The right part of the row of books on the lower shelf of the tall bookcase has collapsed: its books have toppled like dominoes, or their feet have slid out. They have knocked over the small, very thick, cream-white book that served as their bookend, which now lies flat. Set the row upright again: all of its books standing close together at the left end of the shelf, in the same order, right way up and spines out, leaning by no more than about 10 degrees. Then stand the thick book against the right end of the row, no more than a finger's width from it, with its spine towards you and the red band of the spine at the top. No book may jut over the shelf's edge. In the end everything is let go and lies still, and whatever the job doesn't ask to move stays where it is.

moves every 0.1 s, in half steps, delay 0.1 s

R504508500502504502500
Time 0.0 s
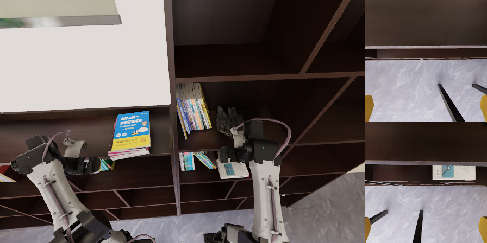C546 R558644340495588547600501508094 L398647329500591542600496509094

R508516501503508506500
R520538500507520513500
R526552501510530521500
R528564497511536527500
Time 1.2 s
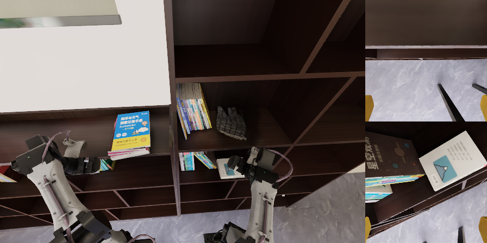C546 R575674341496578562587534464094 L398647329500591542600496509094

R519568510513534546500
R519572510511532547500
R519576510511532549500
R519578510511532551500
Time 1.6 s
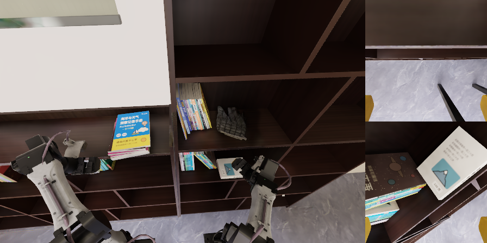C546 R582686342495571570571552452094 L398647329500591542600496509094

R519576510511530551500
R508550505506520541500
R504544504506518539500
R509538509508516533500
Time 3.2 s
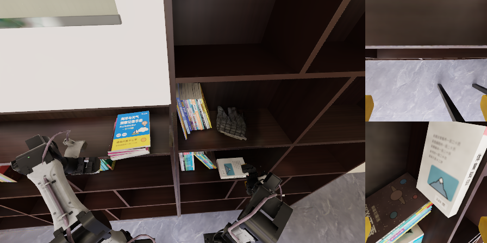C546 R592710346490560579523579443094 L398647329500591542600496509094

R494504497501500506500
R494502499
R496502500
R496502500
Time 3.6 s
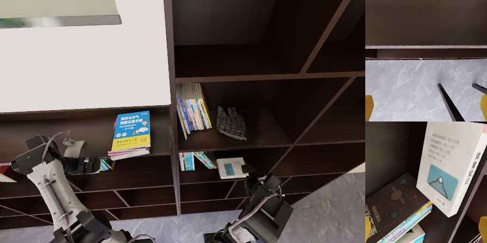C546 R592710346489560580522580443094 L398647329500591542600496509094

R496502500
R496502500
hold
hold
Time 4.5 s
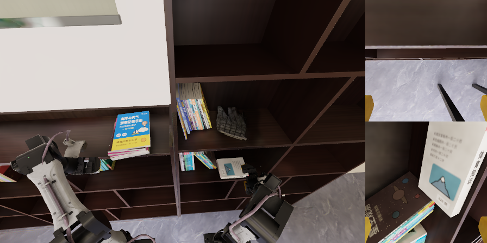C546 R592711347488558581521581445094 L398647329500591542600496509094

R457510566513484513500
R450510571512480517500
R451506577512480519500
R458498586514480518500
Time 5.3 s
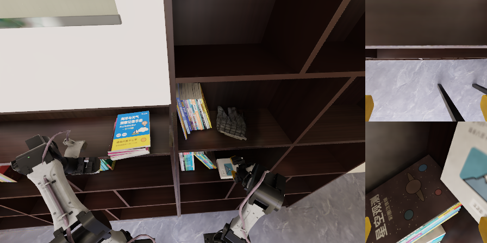C546 R579717366466545583516589458094 L398647329500591542600496509094

R458498586512482515500
R453502583508482517500
R449504583506482517500
R454500575506484515500
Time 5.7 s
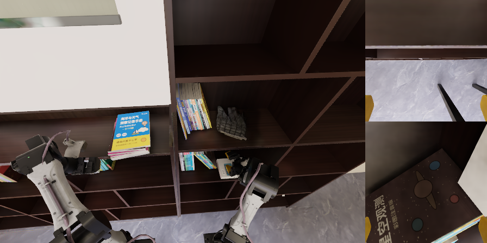C546 R573720378456538581512592464094 L398647329500591542600496509094

R454502575504486515500
R451504577501486512500
R459500564501490510500
R456500558499492506500
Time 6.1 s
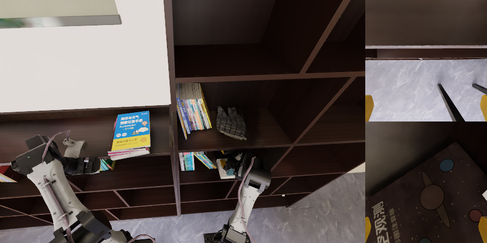C546 R566722389447534578508593465094 L398647329500591542600496509094

R454504553497494506500
R445502546500494504500
R438502532
R432500517500494502500
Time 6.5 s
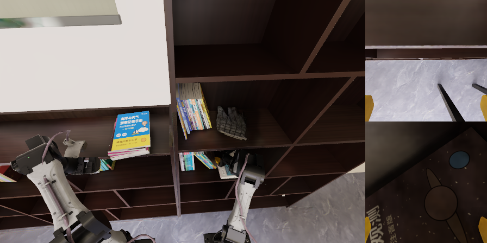C546 R558723394442532575506593465094 L398647329500591542600496509094

R423502506498492502500
R398506491493486505500
R373510480491480509500
R378512475487478513500
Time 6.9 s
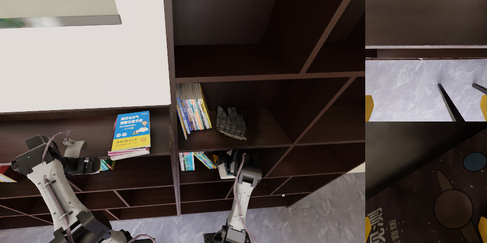C546 R555722397446530578509595469094 L398647329500591542600496509094

R351514466484468516500
R351516462482466520500
R353516460482462520500
R356518456481460524500
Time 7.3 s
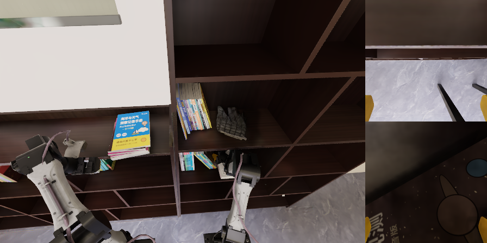C546 R555721398451531582511595470094 L398647329500591542600496509094

R356518456481458524500
R356518454481458524500
R356518456481458524500
R356518454481458524500
R356518454481458524500
R356518454481458526500
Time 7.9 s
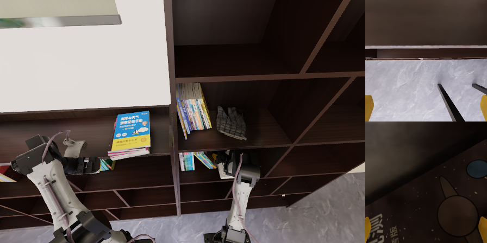C546 R555721399452532582511595470094 L398647329500591542600496509094

R356518454481456526500
R356518454481456526500
R356518454481456526500
R356518454481456526500
R500500500500500500500
hold
R490502499
R488502499
R490506495496498500491
R495508489492498495491
R502516478485498488470
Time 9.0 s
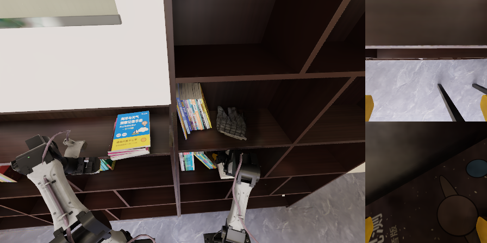C546 R555721398452532582511595469088 L398647329500591542600496509094

R509522469480498482474
R516516466482496476461
R522510468485496472472
R529510473487496468469
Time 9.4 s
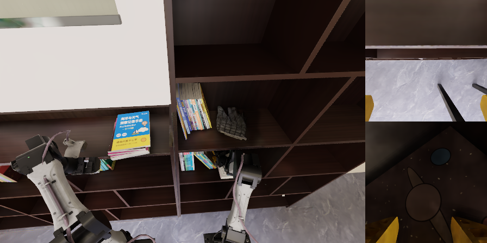C546 R555728392453547574515588454039 L398647329500591542600496509094

R533510477488496466481
R538516484488496464484
R541518492490496465492
R536518504494496467500
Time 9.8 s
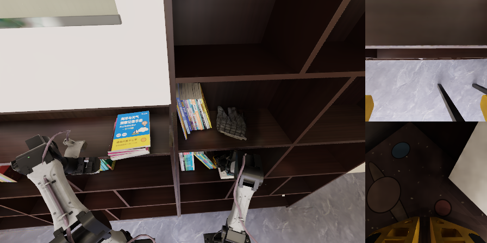C546 R558735385456562565524578442006 L398647329500591542600496509094

R533516514495496469500
R514514516499496476500
R497516514502494482500
R465512504501488490500
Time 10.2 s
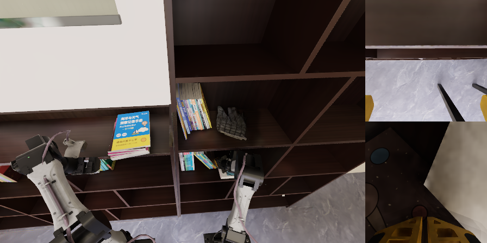C546 R560738383460569561532572439003 L398647329500591542600496509094

R438508497500480498500
R411508486499474506500
R384508477497464512500
R357510466494456517500
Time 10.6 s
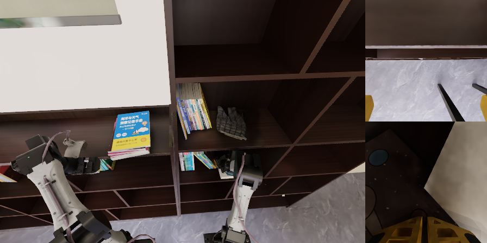C546 R560739384463570562534572439003 L398647329500591542600496509094

R359508465494458519500
R332510456491450527500
R334510454491450529500
R338510452491450531500
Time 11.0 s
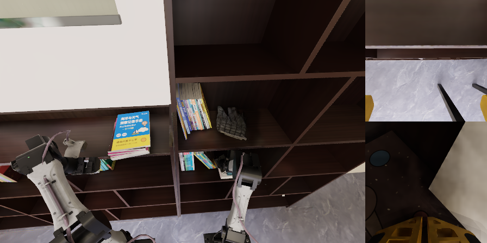C546 R559738385466571562537571440003 L398647329500591542600496509094

R342510451490450533500
R348512451490452533500
R350510452490452533500
R351512450490452533500
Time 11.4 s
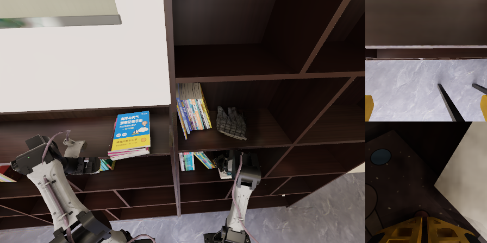C546 R558738385466571562538571440003 L398647329500591542600496509094

R350512452490452533500
R351512450490452533500
R351512450490452533500
R351512450490452533500
R351512450490452533500
R351512450490452533500
R351512450490452533500
R500500500500500500500
hold
R492500497
R490500497
R484502496498496502500
R481504494498494504500
R467508490497490508500
R453512485497484510500
R438516481495480513500
R422520475492476517500
R410522474492472519500
R398522473494470521500
R390520472493468523500
R380520471495466526500
R370520470495464526500
R361520467493462527500
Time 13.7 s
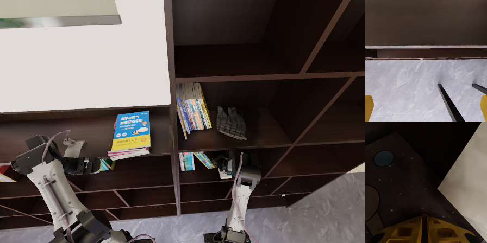C546 R558738386466569563539572442003 L398647329500591542600496509094

R353520462491460529500
R356520458491458531500
R358520456489458531500
R362522455489460531500
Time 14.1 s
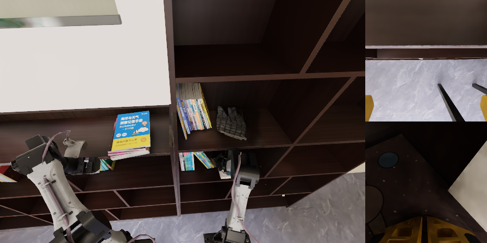C546 R556738388466568565539573444003 L398647329500591542600496509094

R364522453489460531500
R364522453487460531500
R364522453487458531500
R364522453487458529500
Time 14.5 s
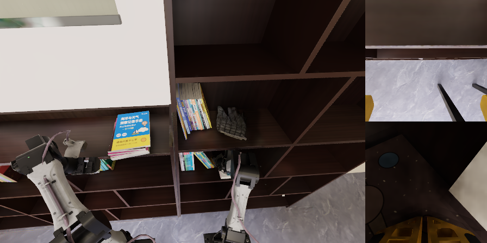C546 R556738388466568565539573444003 L398647329500591542600496509094

R364522453487458529500
R364522453487458529500
R364522453487458529500
R364522453487458529500
R364522453489458529500
R364522453487458531500
R500500500500500500500
hold
R492500497
R492500497
R492504495498494500500
R494506495498490500500
R497510494496482498500
R499516494494474495500
R487516493496470498500
R473516491498468500500
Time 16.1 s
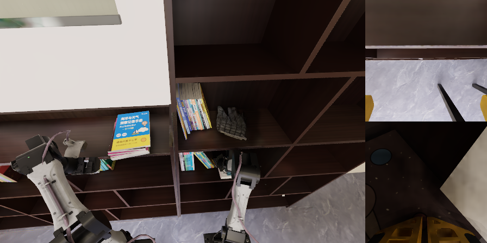C546 R557739386463570561541572444003 L398647329500591542600496509094

R454518483498470504500
R438522475495472508500
R421526467491470513500
R406528460488468517500
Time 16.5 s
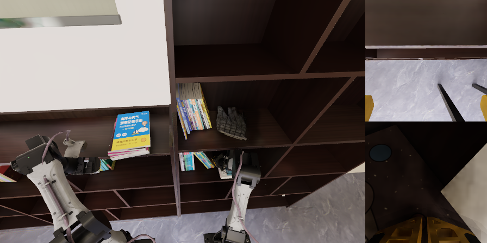C546 R557739387460570559546571447003 L398647329500591542600496509094

R398528459488466519500
R392528456488464521500
R388528458490464521500
R386526457490464521500
R382526457489464523500
R378526457489462523500
R374526456491462525500
R370524456491460525500
R364524455491460527500
R366524455491460527500
